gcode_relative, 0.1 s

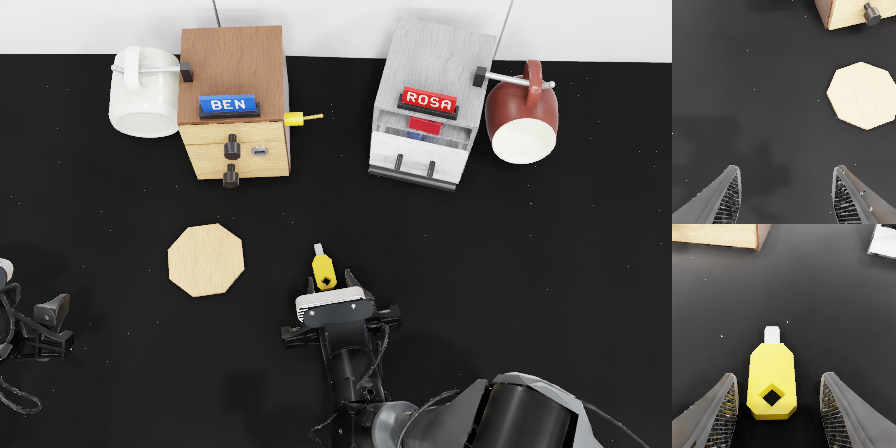R 316 -13 18, 90 16 -41, 18 -98 1, 42. L 248 292 184, 64 -13 -76, -22 -98 -1, 49. Camera 22 -14 884, 40 -1 -92, -2 -100 0

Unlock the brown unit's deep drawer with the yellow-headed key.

T1 G91 G1 X1.3 Y0.2 Z-1.0 A0.0 B0.0 C0.0 S42.1
T2 G91 G1 X0.0 Y0.0 Z0.0 A0.0 B0.0 C0.0 S47.8
